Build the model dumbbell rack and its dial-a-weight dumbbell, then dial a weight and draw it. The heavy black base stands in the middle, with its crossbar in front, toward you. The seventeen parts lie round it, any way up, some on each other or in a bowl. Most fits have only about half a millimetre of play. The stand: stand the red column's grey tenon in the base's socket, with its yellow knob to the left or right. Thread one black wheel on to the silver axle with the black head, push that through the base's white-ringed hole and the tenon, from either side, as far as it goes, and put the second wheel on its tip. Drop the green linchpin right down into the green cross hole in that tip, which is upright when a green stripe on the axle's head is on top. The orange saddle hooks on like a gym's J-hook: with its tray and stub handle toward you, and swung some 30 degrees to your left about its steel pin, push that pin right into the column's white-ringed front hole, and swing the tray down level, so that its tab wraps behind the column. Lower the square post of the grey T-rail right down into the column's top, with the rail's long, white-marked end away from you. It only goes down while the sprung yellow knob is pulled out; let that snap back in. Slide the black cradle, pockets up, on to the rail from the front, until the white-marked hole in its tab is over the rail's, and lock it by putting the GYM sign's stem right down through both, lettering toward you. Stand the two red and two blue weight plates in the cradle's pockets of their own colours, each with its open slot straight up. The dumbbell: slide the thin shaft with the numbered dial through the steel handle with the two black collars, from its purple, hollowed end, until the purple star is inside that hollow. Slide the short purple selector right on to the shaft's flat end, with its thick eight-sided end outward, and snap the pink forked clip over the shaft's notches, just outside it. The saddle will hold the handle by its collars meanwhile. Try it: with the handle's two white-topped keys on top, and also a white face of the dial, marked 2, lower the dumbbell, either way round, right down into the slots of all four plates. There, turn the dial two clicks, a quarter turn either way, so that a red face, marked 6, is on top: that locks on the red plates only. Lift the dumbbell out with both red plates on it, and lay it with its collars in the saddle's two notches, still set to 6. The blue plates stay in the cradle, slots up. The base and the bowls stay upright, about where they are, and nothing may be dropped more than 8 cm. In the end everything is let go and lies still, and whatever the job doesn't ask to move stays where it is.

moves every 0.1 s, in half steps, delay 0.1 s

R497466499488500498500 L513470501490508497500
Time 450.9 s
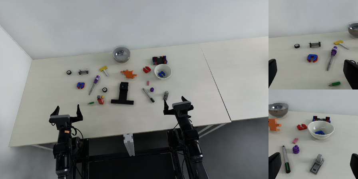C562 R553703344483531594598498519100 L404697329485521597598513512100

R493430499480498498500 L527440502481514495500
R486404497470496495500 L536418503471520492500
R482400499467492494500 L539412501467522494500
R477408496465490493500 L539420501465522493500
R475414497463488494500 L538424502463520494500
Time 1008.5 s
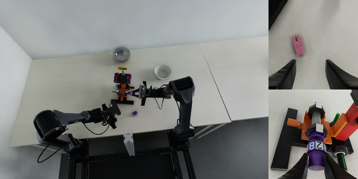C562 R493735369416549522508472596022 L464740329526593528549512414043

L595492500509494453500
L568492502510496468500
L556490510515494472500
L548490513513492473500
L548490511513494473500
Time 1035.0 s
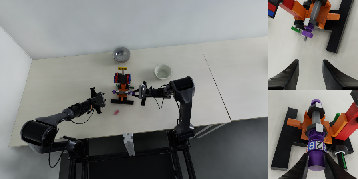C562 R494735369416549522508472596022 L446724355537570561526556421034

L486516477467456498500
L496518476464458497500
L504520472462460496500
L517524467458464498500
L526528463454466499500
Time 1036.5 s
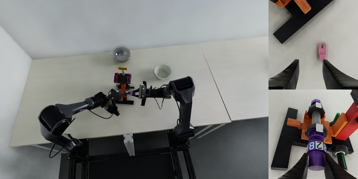C562 R494735369416549522508472596022 L461734341510598517570505429034

L512514476484496504500
L512514478484496504500
L512514478484496504500
L509512479487498505500
L503510481489500505500
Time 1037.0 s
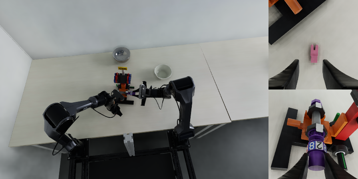C562 R494735369416549522508472596022 L464736339509599511572501431034

L500508485491500504500
L499508487493500503500
L497508488493500503500
L497508488495500504500
L498506490
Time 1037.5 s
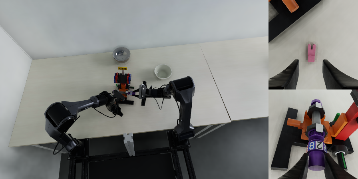C562 R494735369416549522508472596022 L464736338508599508573500432034

L500502494
hold
hold
hold
hold
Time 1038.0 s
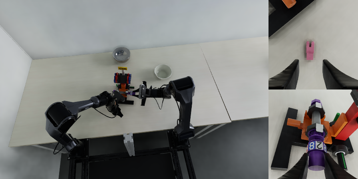C562 R494735369416549522508472596022 L464737337507599507573500432034

L499512503500502500500
L497524503
L497532503
L498536505
L497526503
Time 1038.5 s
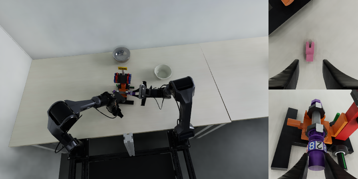C562 R494735369416549522508472596022 L464740337506600506573499432034

L497524503
L499522503
L499524503
L497518503
L497518503
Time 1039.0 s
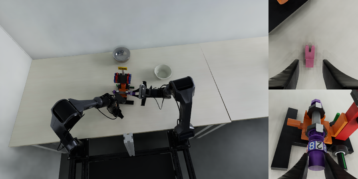C562 R494735369416549522508472596022 L464744337506600506573499431034

L497518503
L497520503
L496520502
L494514502
L494508502
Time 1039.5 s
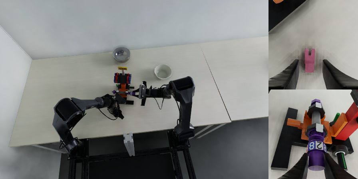C562 R494735369416549522508472596022 L465747337506600506573499431034

L494506502
L496504502
L496504502
L496504502
hold
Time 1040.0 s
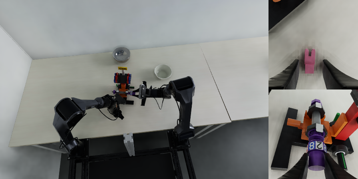C562 R494735369416549522508472596022 L465748337507600506573499431034

hold
hold
L500500500500500500465
L500500500500500500465
L500500500500500500480
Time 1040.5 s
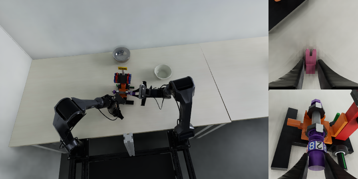C562 R494735369416549522508472596022 L464748337507600506572499431017

L499500498500500500487
L499500498500500500487
L500500500500500500487
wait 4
L500484500
L500468500
L499454498
L500446500
L527464491500502500490
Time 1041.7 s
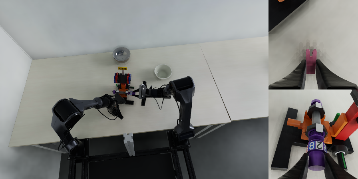C562 R494735369416549522508472596022 L464745337507600506572499431014

L548482485497502499490
L559494480
L554502480
L544504482
L531502487497498503490
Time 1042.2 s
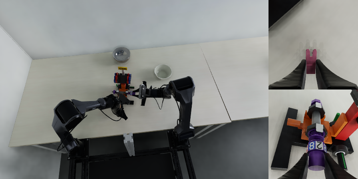C562 R494735369416549522508472596022 L472743334508600506571499430014

L519506494
L510510498
L504512500
L504512500
L507512501
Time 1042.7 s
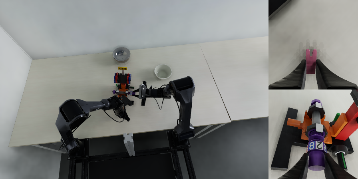C562 R494735369416549522508472596022 L474746333506600504572499431014

L507512501
L507512501
L504508500
L504504498
hold
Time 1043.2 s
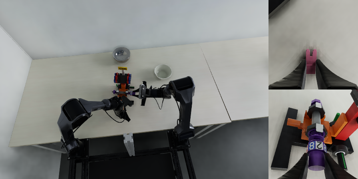C562 R494735369416549522508472596022 L475748333506600504572499431014

hold
hold
hold
hold
hold
L501500502500500500514
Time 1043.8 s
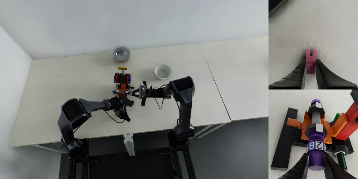C562 R494735369416549522508472596022 L475748333506600504572499431014

L501498502500500500510
L501498502500500500507
hold
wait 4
L500478500
L499458498
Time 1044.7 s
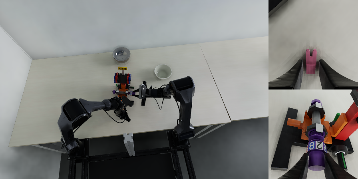C562 R494735369416549522508472596022 L475748333506600505572499431024

L499442498
L497434497
L487434473509502485500
L477436449514502471500
L472450438519504462500
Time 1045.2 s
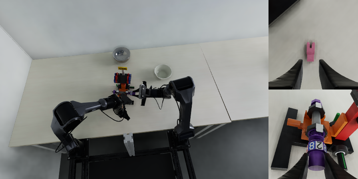C562 R494735369416549522508472596022 L474737331509599507572498430024

L480462441521504457500
L491472452525504455508
L497478460526502453508
L502484473527500454505
L507486484527498454500
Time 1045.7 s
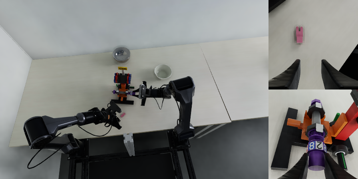C562 R494735369416549522508472596022 L469731320539589523568489427031

L511488500530494457500
L513492512533492458500
L512500530536490466500
L510506539535488475500
L504506535526490485500
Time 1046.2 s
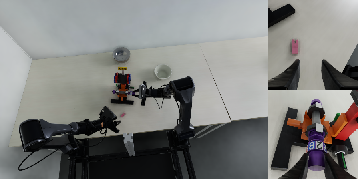C562 R494735369416549522508472596022 L471731321556572540567487427031

L498510527519492494500
L493514520513494501500
L492518516512494504500
L491518515510496503500
L490516513510496503500
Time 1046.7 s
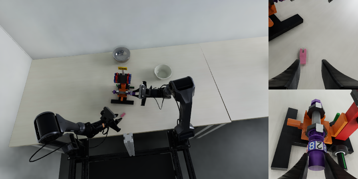C562 R494735369416549522508472596022 L472734326557566550570494429031

L489514511510496503500
L489514511510496503500
L489512511508496503500
L492506507505496502500
L493502503
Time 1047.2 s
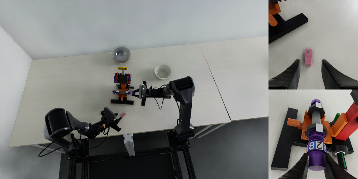C562 R494735369416549522508472596022 L471737328554564554571499430031

L492500501
L494498502
L494498502
L494500500
L496500500
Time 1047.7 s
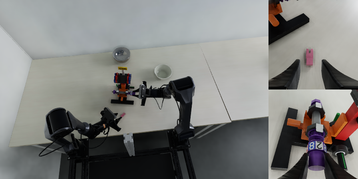C562 R494735369416549522508472596022 L471737328554564555572499430031

hold
hold
hold
L502506504
L505512507
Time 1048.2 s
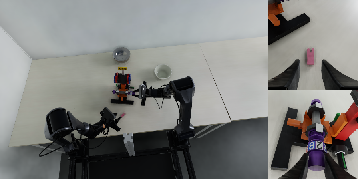C562 R494735369416549522508472596022 L470737328553564555572500430031

L508516510
L513516510
L515514511
L521514513
L521510513501500493500
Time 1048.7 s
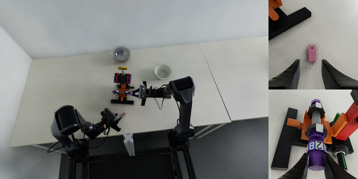C562 R494735369416549522508472596022 L470742329552565555572501430031

L521508513501500493500
L518506512
L518506512
L518508512
L518508512
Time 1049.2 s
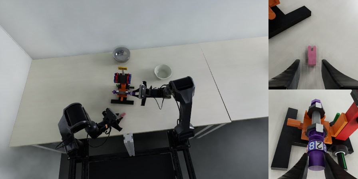C562 R494735369416549522508472596022 L472744330553565555572501430031

L518508512
L516508513
L515504509
L512500508
L511498506
